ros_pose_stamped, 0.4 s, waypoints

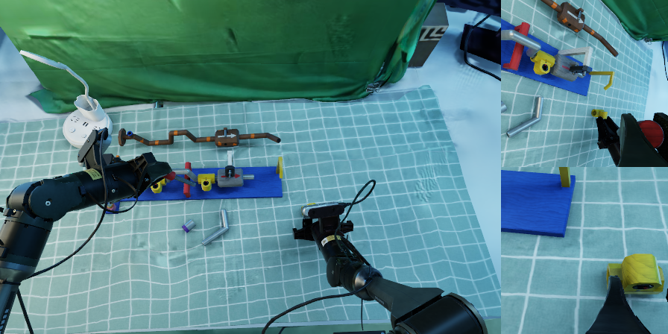R 320 -215 41, 75 8 -66, 11 -99 0, 39. L 334 126 296, 49 -59 -65, 20 -65 74, 18. Camera 48 -27 902, 43 -3 -90, -3 -100 2
right_pose: {position: {x: 0.3203, y: -0.2149, z: 0.0410}, orientation: {x: -0.909, y: -0.048, z: -0.413, w: 0.024}}
right_gripper: {position: 0.0393}
left_pose: {position: {x: 0.3340, y: 0.1263, z: 0.2958}, orientation: {x: 0.886, y: 0.194, z: 0.195, w: 0.373}}
left_gripper: {position: 0.0176}

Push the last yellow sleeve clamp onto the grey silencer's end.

right_pose: {position: {x: 0.3289, y: -0.2138, z: 0.0428}, orientation: {x: -0.904, y: -0.048, z: -0.424, w: 0.025}}
right_gripper: {position: 0.0326}
left_pose: {position: {x: 0.3341, y: 0.1261, z: 0.2961}, orientation: {x: 0.886, y: 0.194, z: 0.194, w: 0.373}}
left_gripper: {position: 0.0022}
